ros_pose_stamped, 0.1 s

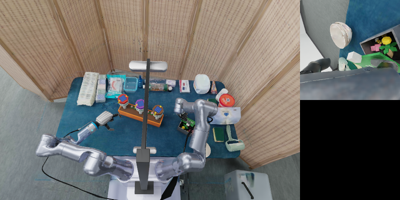R 350 -291 167, -58 -49 -64, 63 22 -74, 77, tips -16 82 136, -22 150 134, -28 82 85, -45 82 78, -63 85 72. L 320 206 172, -10 -69 -71, 84 -44 31, 89, tips 0 72 140, 10 153 148, 16 84 79, 34 89 74, 51 88 66. Camera -188 -7 1331, 52 -1 -85, 2 -100 3
right_pose: {position: {x: 0.3503, y: -0.2912, z: 0.1669}, orientation: {x: -0.480, y: -0.769, z: 0.402, w: 0.130}}
right_gripper: {position: 0.0775}
right_thumb: {thumb_x: -0.0163, thumb_y: 0.0819, thumb_z: 0.1355}
right_index: {index_x: -0.0222, index_y: 0.1496, index_z: 0.1340}
right_middle: {middle_x: -0.0282, middle_y: 0.0815, middle_z: 0.0854}
right_ring: {ring_x: -0.0450, ring_y: 0.0823, ring_z: 0.0776}
right_little: {little_x: -0.0631, little_y: 0.0850, little_z: 0.0725}
left_pose: {position: {x: 0.3199, y: 0.2057, z: 0.1723}, orientation: {x: 0.818, y: 0.432, z: -0.222, w: 0.307}}
left_gripper: {position: 0.0893}
left_thumb: {thumb_x: -0.0003, thumb_y: 0.0719, thumb_z: 0.1403}
left_index: {index_x: 0.0104, index_y: 0.1529, index_z: 0.1481}
left_middle: {middle_x: 0.0162, middle_y: 0.0841, middle_z: 0.0791}
left_ring: {ring_x: 0.0341, ring_y: 0.0894, ring_z: 0.0735}
left_little: {little_x: 0.0514, little_y: 0.0876, little_z: 0.0664}

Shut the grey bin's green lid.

right_pose: {position: {x: 0.3372, y: -0.2858, z: 0.1478}, orientation: {x: -0.467, y: -0.783, z: 0.381, w: 0.155}}
right_gripper: {position: 0.0750}
right_middle: {middle_x: -0.0282, middle_y: 0.0816, middle_z: 0.0853}
left_pose: {position: {x: 0.3200, y: 0.2057, z: 0.1723}, orientation: {x: 0.818, y: 0.433, z: -0.222, w: 0.307}}
left_gripper: {position: 0.0943}
left_thumb: {thumb_x: -0.0004, thumb_y: 0.0727, thumb_z: 0.1399}
left_index: {index_x: 0.0106, index_y: 0.1520, index_z: 0.1482}
left_little: {little_x: 0.0514, little_y: 0.0876, little_z: 0.0663}
